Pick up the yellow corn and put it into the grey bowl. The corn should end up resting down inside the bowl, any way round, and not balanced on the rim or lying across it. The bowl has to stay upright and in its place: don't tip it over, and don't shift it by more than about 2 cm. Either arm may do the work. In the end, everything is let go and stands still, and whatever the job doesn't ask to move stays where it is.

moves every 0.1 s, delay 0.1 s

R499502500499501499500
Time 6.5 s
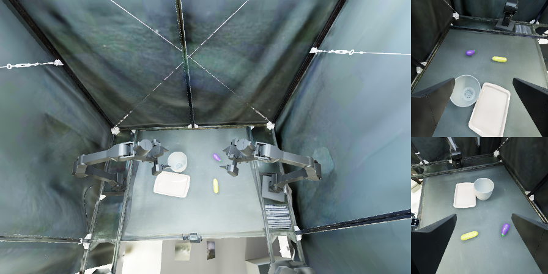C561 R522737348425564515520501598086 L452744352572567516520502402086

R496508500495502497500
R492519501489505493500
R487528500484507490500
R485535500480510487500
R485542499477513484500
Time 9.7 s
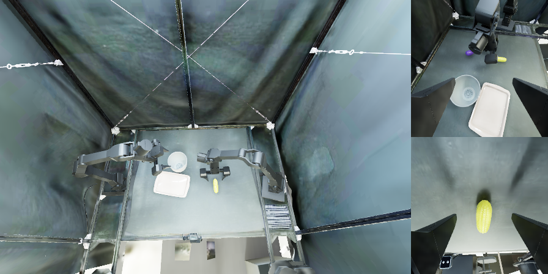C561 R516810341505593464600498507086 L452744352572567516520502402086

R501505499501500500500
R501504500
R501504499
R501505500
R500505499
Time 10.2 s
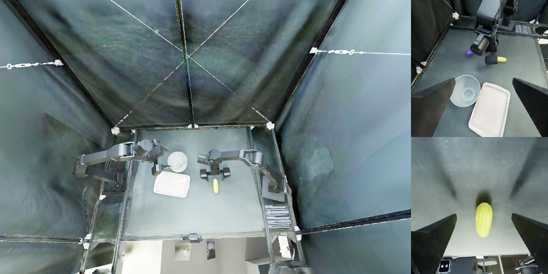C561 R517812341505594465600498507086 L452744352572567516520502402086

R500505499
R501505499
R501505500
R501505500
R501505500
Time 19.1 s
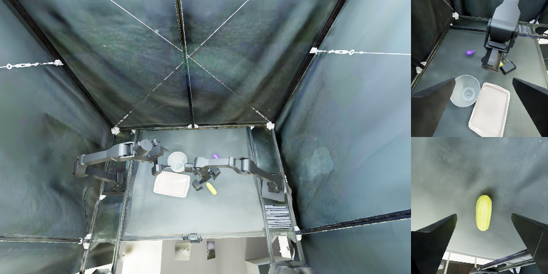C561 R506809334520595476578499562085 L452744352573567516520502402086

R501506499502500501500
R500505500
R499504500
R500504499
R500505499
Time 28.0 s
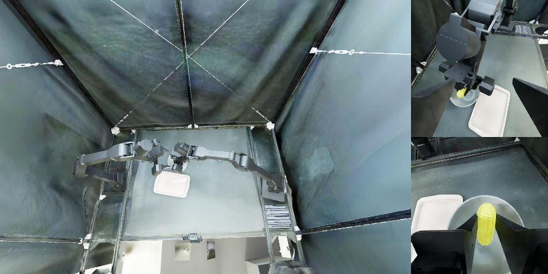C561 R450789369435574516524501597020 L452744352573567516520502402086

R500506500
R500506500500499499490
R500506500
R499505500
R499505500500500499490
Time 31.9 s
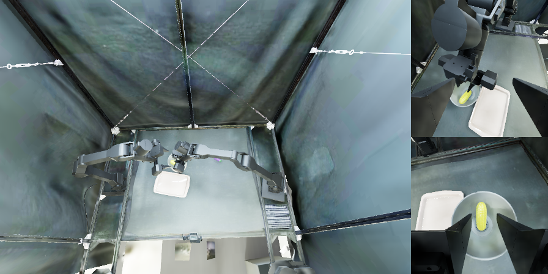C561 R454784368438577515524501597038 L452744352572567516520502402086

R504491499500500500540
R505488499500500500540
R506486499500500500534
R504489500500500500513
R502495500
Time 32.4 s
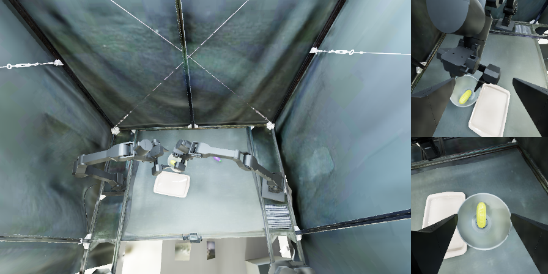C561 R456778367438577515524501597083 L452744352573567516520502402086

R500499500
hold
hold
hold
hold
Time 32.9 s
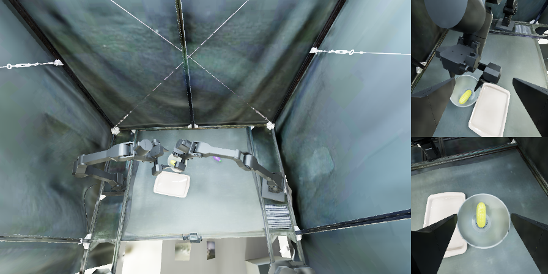C561 R457777367438577515524501597084 L452744352573567516520502402086

hold
hold
hold
hold
hold
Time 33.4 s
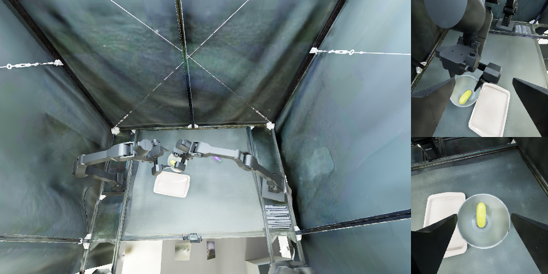C561 R457777367438577515524501597084 L452744352573567516520502402086

hold
hold
hold
hold
hold
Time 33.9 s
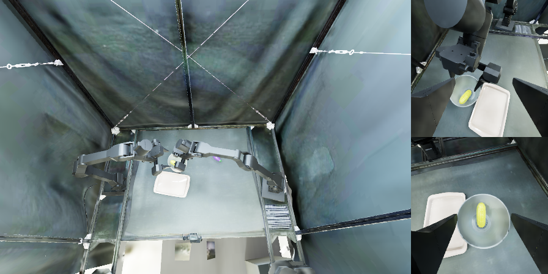C561 R457777367438577515524501597084 L452744352573567516520502402086

done
